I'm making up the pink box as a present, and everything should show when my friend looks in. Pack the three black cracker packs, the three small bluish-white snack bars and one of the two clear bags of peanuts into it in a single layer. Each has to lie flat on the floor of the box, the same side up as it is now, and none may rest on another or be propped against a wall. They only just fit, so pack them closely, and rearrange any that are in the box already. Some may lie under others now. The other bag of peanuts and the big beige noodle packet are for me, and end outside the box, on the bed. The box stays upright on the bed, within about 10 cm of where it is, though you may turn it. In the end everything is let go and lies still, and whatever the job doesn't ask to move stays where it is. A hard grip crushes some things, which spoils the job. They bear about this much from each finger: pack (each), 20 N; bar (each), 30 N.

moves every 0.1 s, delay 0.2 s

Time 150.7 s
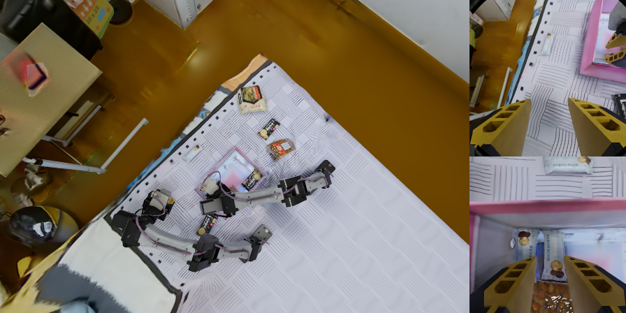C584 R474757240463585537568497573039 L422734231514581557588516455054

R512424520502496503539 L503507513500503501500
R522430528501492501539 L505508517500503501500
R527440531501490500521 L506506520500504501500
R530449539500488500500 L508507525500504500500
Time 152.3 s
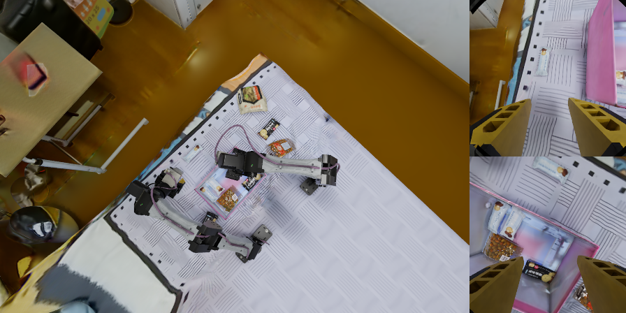C584 R499738268467594507522501597077 L432742255524581553582513444054

R534476531502478499500 L508512531499504500500
R533477527502480499500 L506511528499503501500
R535478529503480499500 L508512529500504501500
R537479529503478498500 L512514528499504500500
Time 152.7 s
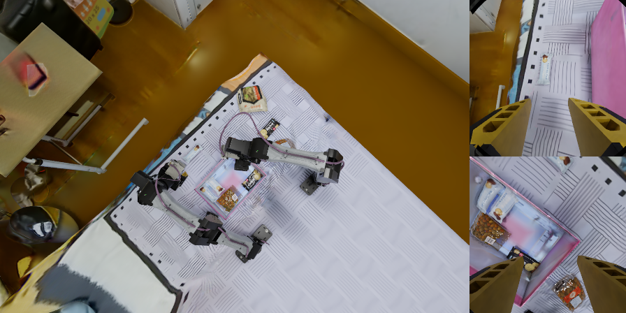C584 R507738278471596500505502600077 L434745264525581553579514441054

R533479524503480499500 L508512526500503501500
R535482527504479498500 L509512528501503501500
R536485528504478498500 L510513529502503502500
R532485524504480498500 L506510527503503502500
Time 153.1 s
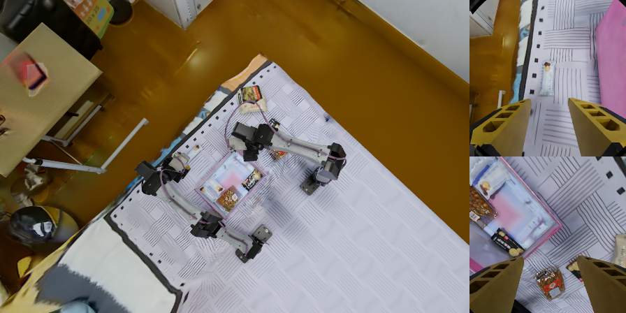C584 R515739287476597495488502599077 L438748271527581551577513438054

R534490526504480497500 L506510527503503503500
R535496526504478496500 L505511526504503503500
R531497523504481496500 L505509522503503503500
R534504525504480495500 L505509521503503502500
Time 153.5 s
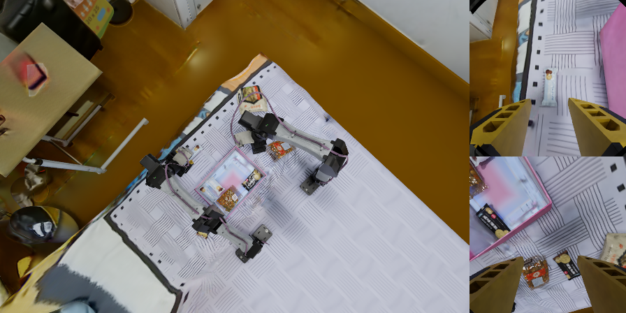C584 R523739295479598492469501595077 L440750278527581552575516436054

R535509526505479494500 L505511519503502502500
R533509524505481493500 L503510517503502502500
R533510528506480493500 L503507515503502501500
R531508528507480494500 L503503513503502502500
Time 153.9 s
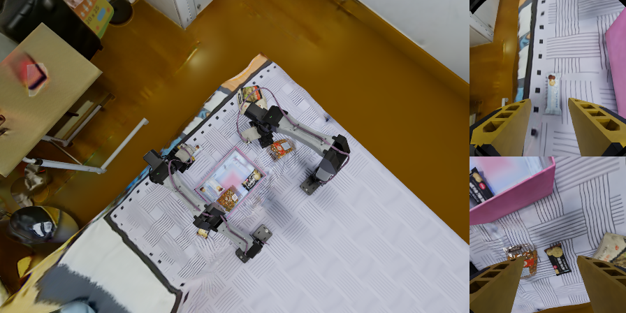C584 R531744302485598490453502588077 L441752282527580553574518435054

R531508527507481494500 L502503512503501501500
R525502521507486496500 L503504511
R521500519506488496500 L503504509
R519499517506490497500 L504504508
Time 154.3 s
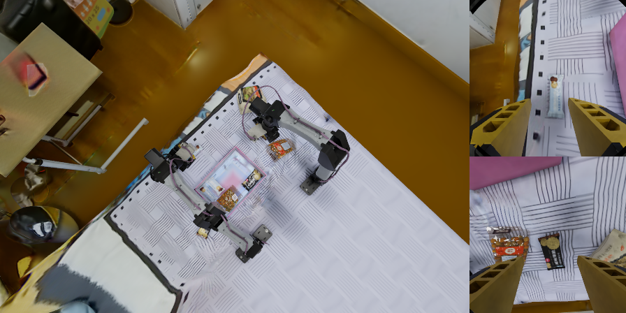C584 R537749309491599491438502579077 L441752283526580554573520435054

R520499518506491496500 L504503507
R521499516505493496500 L504503507
R519498514505493496500 L504503506
R517496512505494496500 L503503504
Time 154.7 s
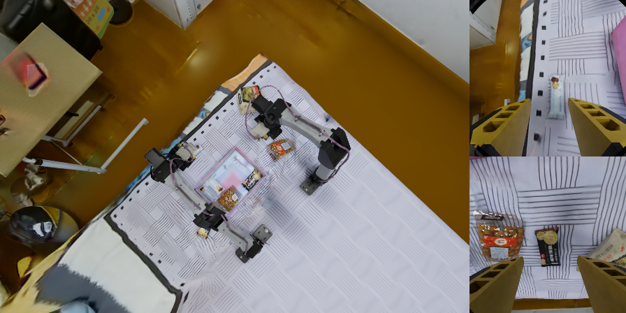C584 R540751312492599493431500573077 L441752284526580555573521435054

R517496512504495496500 L502503502
R517496512504496497500 L501503501
R518497512504496496500 L501503500
R516495510504497497500 L500503500
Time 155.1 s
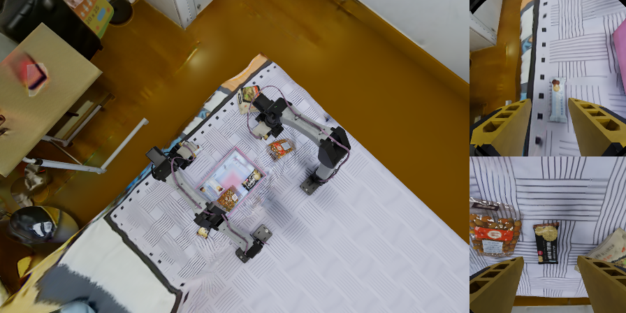C584 R541753314493600494427499568077 L442752285526579555573522435054

R513493507504498497500
R512492506503500497500
R512491505503501497500
R512490505503501497500 L500497500
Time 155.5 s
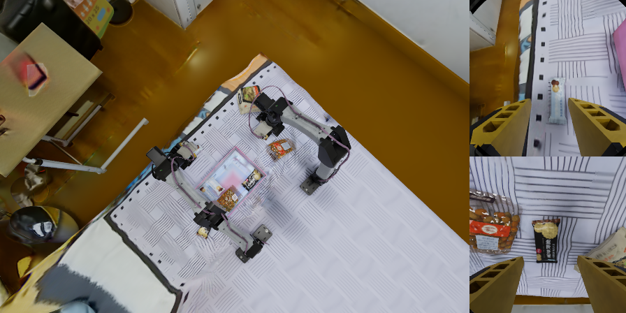C584 R542754315494600495425499566077 L442754285527579555573520435054

R512490505503501497500 L500497500
R511491504502501498500 L499497500
R508491502 L500497500
R505491500 L500498500
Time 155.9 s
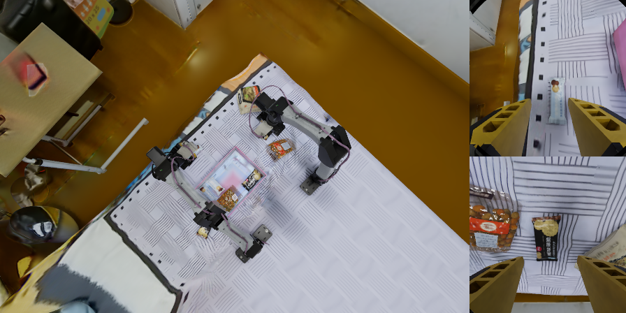C584 R544754316496600496426500567077 L442754285527579555573520435054

R502491499 L500497500
R500492500 L500498500
R499495500 L500498500
R498498501 L500498500
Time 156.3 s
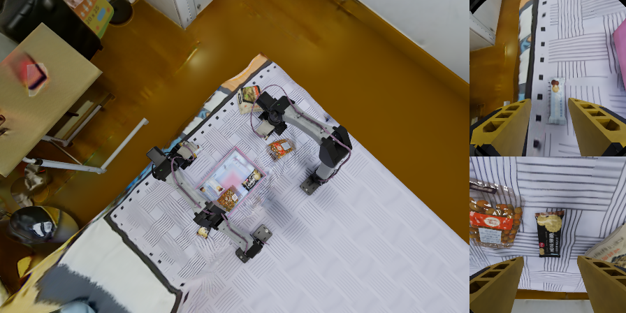C584 R546752316497600496426500567077 L442754285527579555573520435054

L499498500
L500498500
R498500501 L500498500
R498500501 L500498500
L500498500
L500498500
L499498500
L500498500
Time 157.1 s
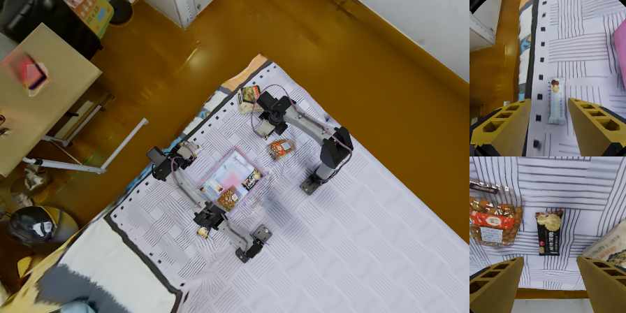C584 R545752317496600497426499567077 L442754285527579555573520435054

L500498500
L500498500
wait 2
L500502499499500500500
L500506499
L502516498496500498500
L503527497494500496500
L504536496492500495500
L504542496491500494500
L505542495491500495500
L505532495492500496500
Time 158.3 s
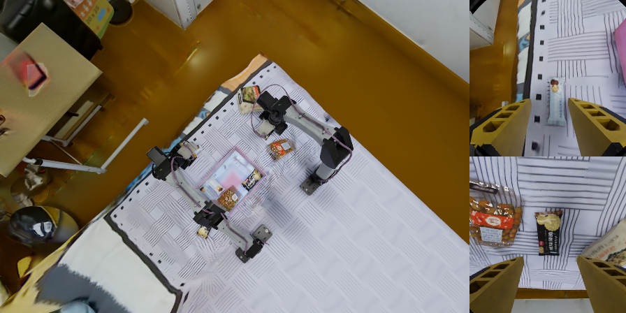C584 R545751317496600497426499567077 L442758285529580553574517434054

L504526496494500498500
L503526496494500498500
L502529496494500498500
L502531496494500498500
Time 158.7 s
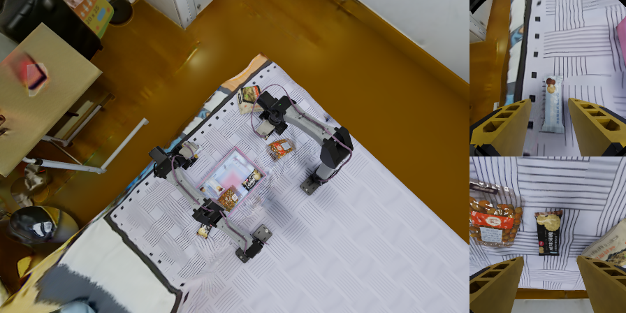C584 R545751317496600497426499567077 L443762285531580551574513434054

L501529496495500499500
L501528497495500499500
L501528497496500500500
L500526498496500500500
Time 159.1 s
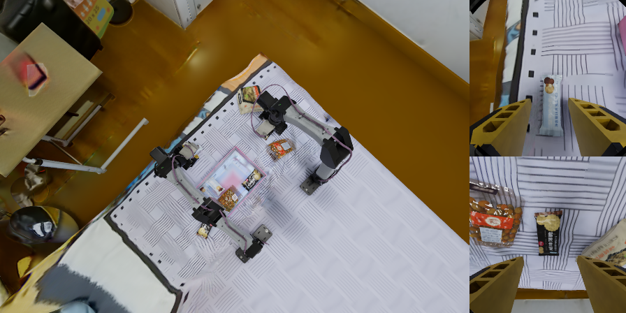C584 R545751317496600497426499567077 L444765285532581550574511434054

L500525498496500500500
L499518499497500501500
L499517499497500501500
L500517498496500500500
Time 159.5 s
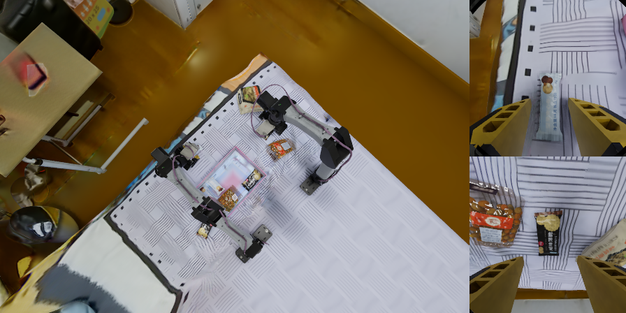C584 R545752317496600497426499567077 L444767285532581549574511434054

L501518497496500500500
L501518497496500500500
L501516497496500500500
L501514498497500500500
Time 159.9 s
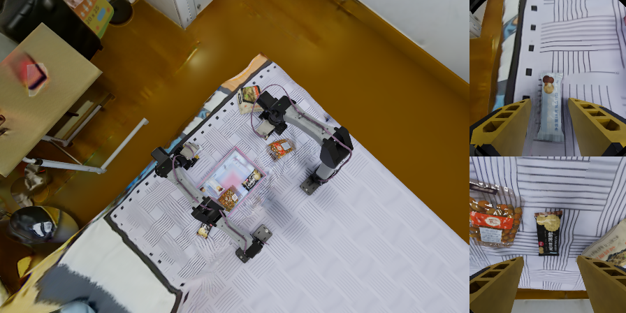C584 R545752317496600497426499567077 L444768285532581549574511434054

L501510498
L500504499
hold
L499498500
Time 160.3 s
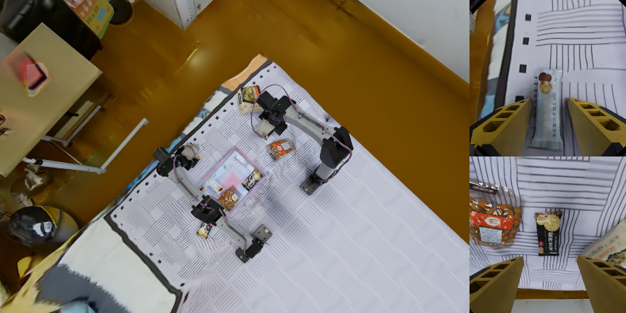C584 R545752317496600497426499567077 L444772284532582547574509434054

L499498500
L499498500
L499498500
L499498500
L499498500
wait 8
L500500501
L500502500
L500502500500500500473
L500502500500500500473
L500501500500500500485
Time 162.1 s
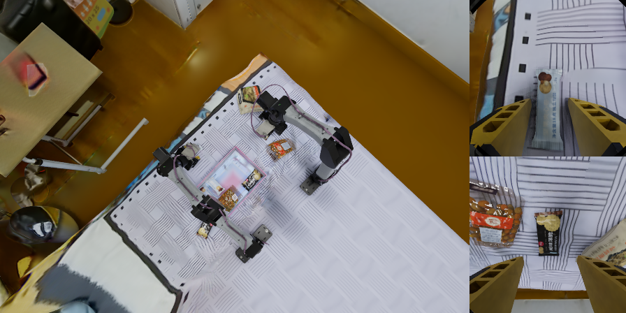C584 R545752317496600497426499567077 L444772284532582547574509434042

hold
hold
hold
hold
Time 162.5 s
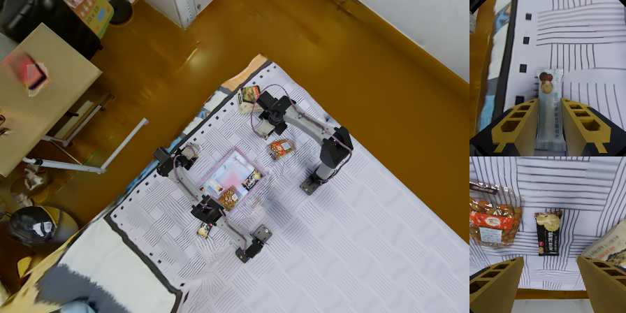C584 R545752317496600497426499567077 L444772284532582547574509434030

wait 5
L501497499
L501492500
L502480499
L502468498500498500500
L505458496500492500500
L508451492500485500500
L510442491502479502500
L505435498506475506500
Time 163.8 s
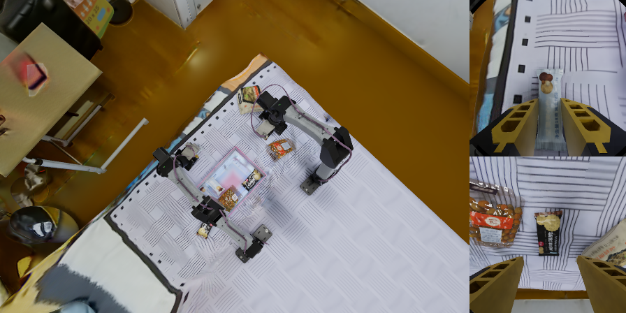C584 R545752317496600497426499567077 L447769280534583544578501437030

L503438502507472508500
L502445503507471508500
L502452502506470506500
L502455500505470506500
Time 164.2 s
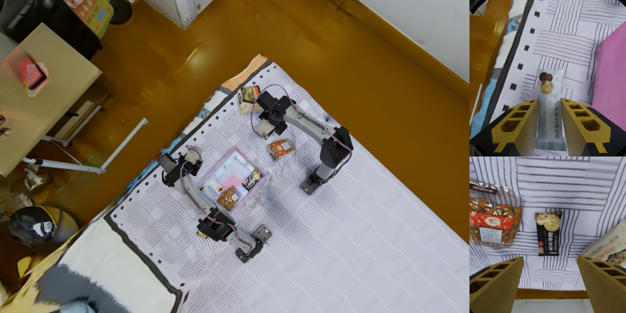C584 R545752317496600497426499567077 L453754275521584550590503457030

L502456498505470506500
L504457496506469506500
L506459493506469506500
L507462492506469505500
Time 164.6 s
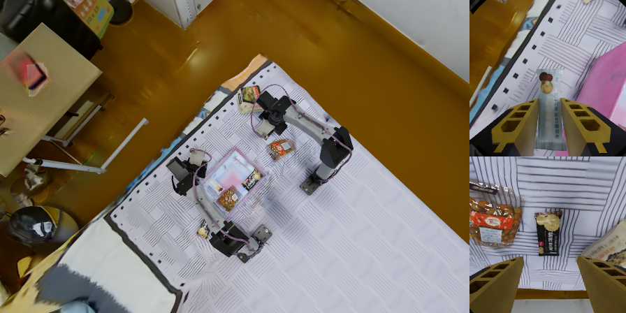C584 R545752317496600497426499567077 L459746270506586552598504483030

L507466491506468506500
L507470489506468506500
L509475486506468505500
L510477485506468506500
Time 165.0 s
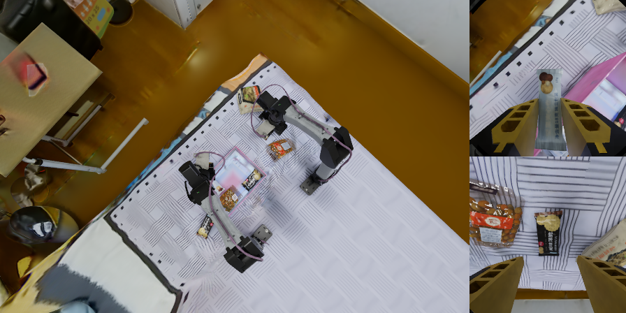C584 R545752317496600497426499567077 L467741264490586550599506510030

L510479483506467506500
L512481483506467506500
L510481482507467506500
L508482483507469506500
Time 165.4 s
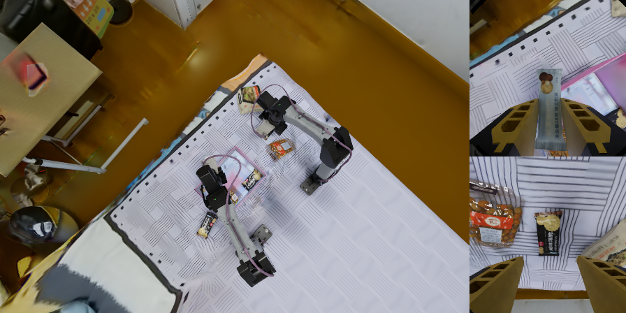C584 R545752317496600497426499567077 L476740256477587543593508535030

L502483487507473506500
L501484489506476505500
L500486489505479505500
L501487489505482505500
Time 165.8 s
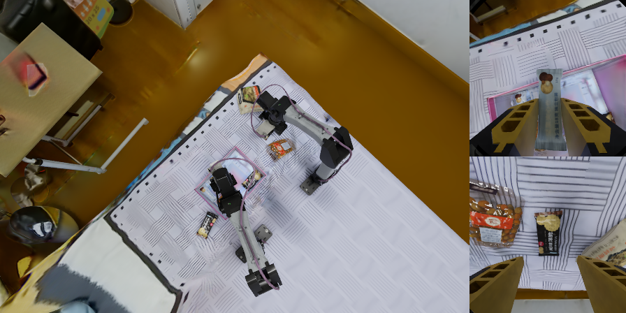C584 R545752317496600497426499567077 L482739252465586538583509555030

L501487490505485505500
L499486491505486505500
L498486494505489504500
L498486494504490504500
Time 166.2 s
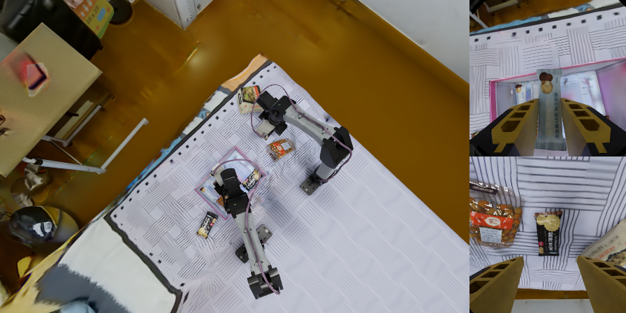C584 R545752317496600497426499567077 L485739248460585533575510565030

L499487494504490504500
L500487494504490504500
L498487496504492505500
L496487497504494505500
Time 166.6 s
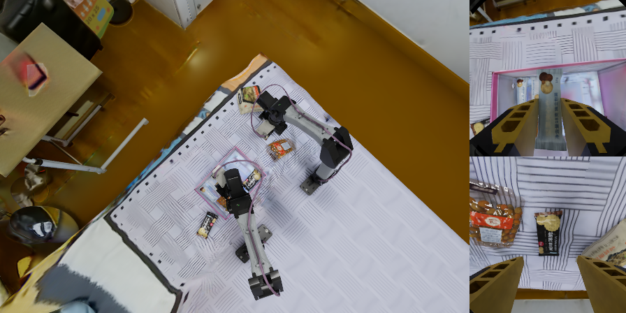C584 R545752317496600497426499567077 L487739247458585530571510570030

L494487499504495505500
L495487500504496504500
L495487500504497504500
L495487501504497504500
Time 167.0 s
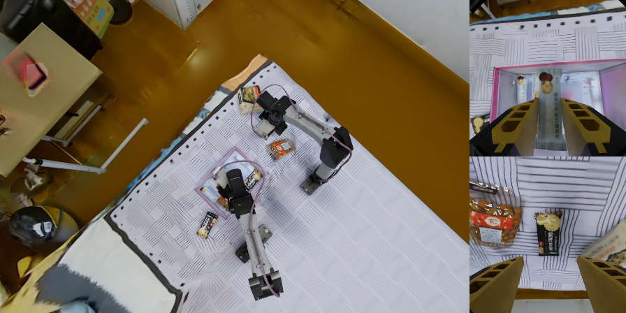C584 R545752317496600497426499567077 L487739246456585529568510572030

L495488501504498504500
L497491502503498503500
L498494503
L499497503
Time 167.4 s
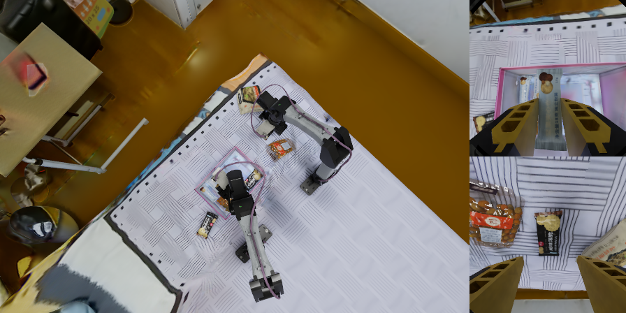C584 R545752317496600497426499567077 L486737245453583530566511574030

L499497503
L499497503
L499498503
L499498503
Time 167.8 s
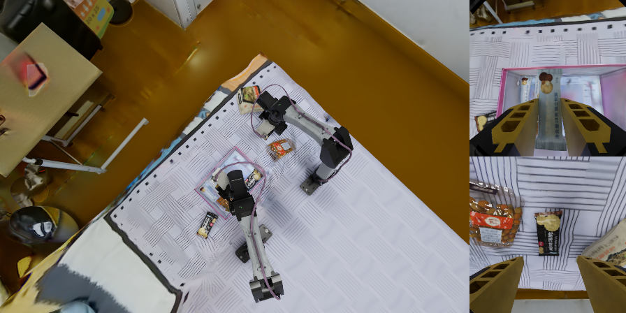C584 R545752317496600497426499567077 L486737245452583530566511575030

L499498503
L500498502
hold
hold
hold
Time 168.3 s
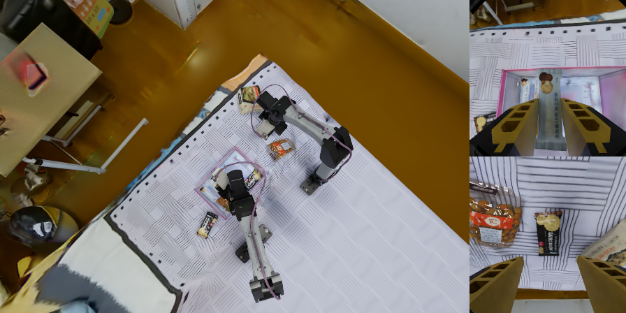C584 R545752317496600497426499567077 L486736246452582530566511575030

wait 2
R501503500 L500505500
R501506500 L500509501
R502515500 L500522502
R504524499 L500536502
R507534498 L500550501497500499500
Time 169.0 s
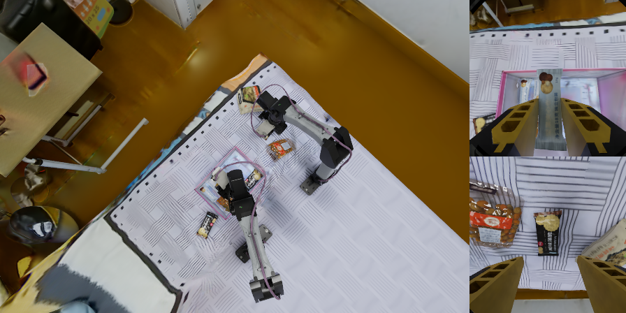C584 R545752317495600498426498567077 L485736247452581533566509575030

R507537500 L500556502497500499500
R505531502 L500545503
R502527503 L500541505
R501523503 L499538506
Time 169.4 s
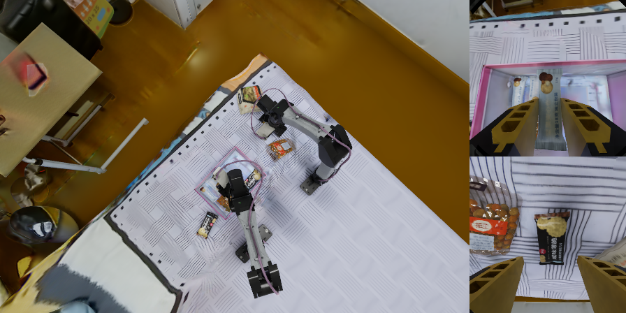C584 R547762316497600496426501567077 L486750247453583529566511575030

R501519502 L500532504
R502520501 L501531501
R502521501 L500527501
R503520500 L500528500
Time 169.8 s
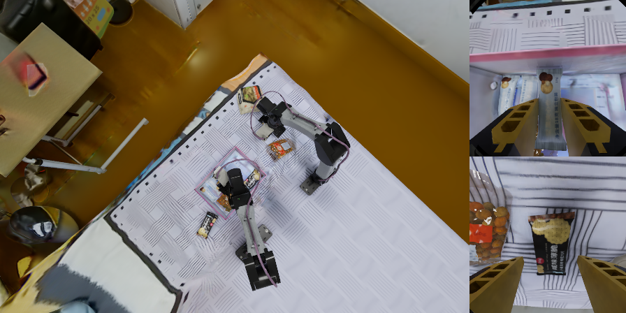C584 R546767317496600497426499567077 L485758249452582531566510575030

R503517499 L501529497
R503512499 L501524495
R503508499 L502521495
R504507498 L502520495
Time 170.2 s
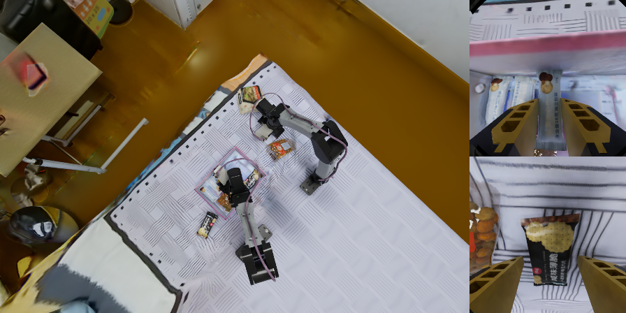C584 R546771317496600498426498567077 L485764250452582532566509575030

R505506497 L502521494497500499500
R506506497 L502520492496500499500
R505505497 L502520492496500499500
R503503499 L502520492497500499500
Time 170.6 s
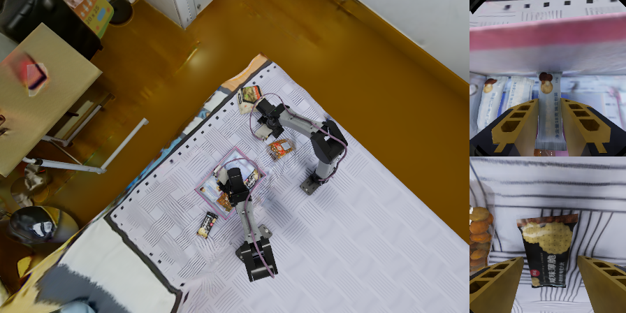C584 R546772317496600498426498567077 L484766251452581532566509575030

R502502499 L502520491497500499500
R502502499 L502517491497500499500
R502502499 L502514492497500499500
R502502499 L502513492496500499500
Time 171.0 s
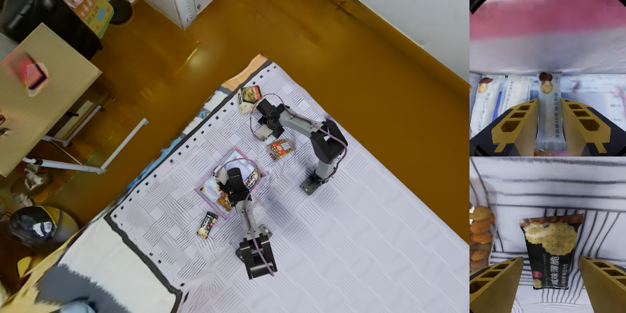C584 R547772317496600497426498567077 L484768251452581533566509575030

R502502499 L502513492496500499500
R502502499 L502513491496500499500
R502502499 L502511492497500499500
R502502499 L502508493
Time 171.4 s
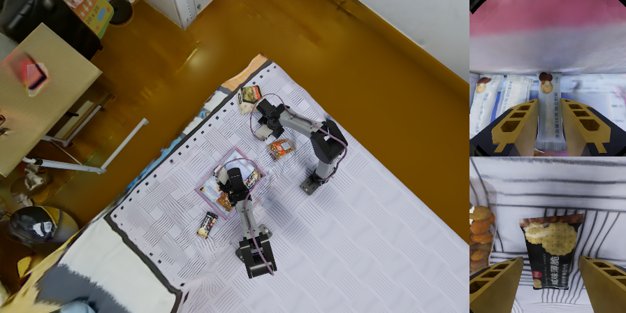C584 R547772317495600497426498567077 L485769251452582532566509575030

R502502499 L501504496
R502502499 L501502498
R502502499 L501502498
R502502499 L501502498
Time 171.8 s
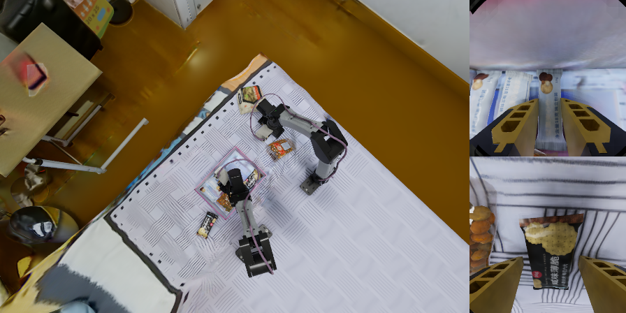C584 R547772317495600497426498567077 L485771250452582531566510575030

R502502499 L500501498
R502502499 L500501498
R502502499
R502502499
R502502499
R502501499 L501501499499501499510
R502500499 L501501499499501499510
R502500499500500499471 L501500500499501499507
R502500499500500499471
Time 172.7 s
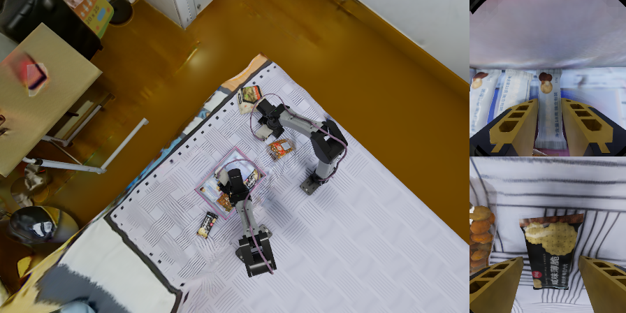C584 R547772317495600497426498567077 L485771249452583530566511575039

R501500499500500499484 L501499502
L501499502
L501499502
L501499502
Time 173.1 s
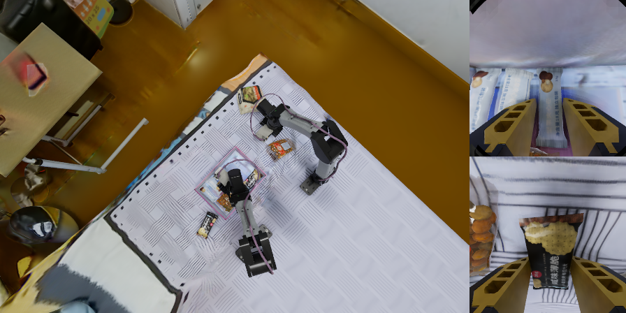C584 R547772317496600497426499567051 L485771249453583530566511575039

L500495503
L499492505
L499484505
L498476506
R501497500 L497465505503499502500
R501494500 L497456505504499502500
